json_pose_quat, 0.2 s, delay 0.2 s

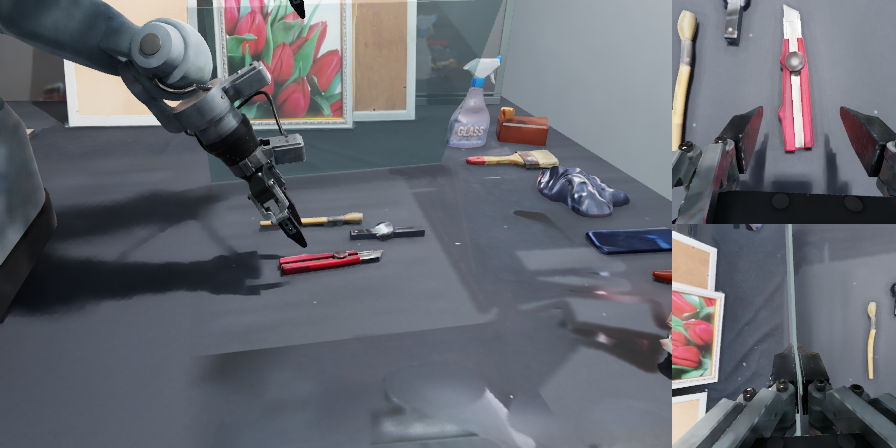R 443 260 348, 35 43 -83, 5 -90 -44, 3. L 412 81 67, 50 -1 -86, 0 -100 1, 61. Camera 352 -604 460, 14 86 -49, 99 -16 0
{"right": {"position": [0.443, 0.260, 0.348], "rotation": [0.227, -0.957, 0.014, -0.179], "gripper": 0.003}, "left": {"position": [0.412, 0.081, 0.067], "rotation": [0.004, 0.966, 0.000, 0.260], "gripper": 0.061}}

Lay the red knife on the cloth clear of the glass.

{"right": {"rotation": [0.227, -0.957, 0.015, -0.179], "gripper": 0.000}, "left": {"position": [0.424, 0.083, 0.044], "rotation": [0.002, 0.965, -0.002, 0.261]}}
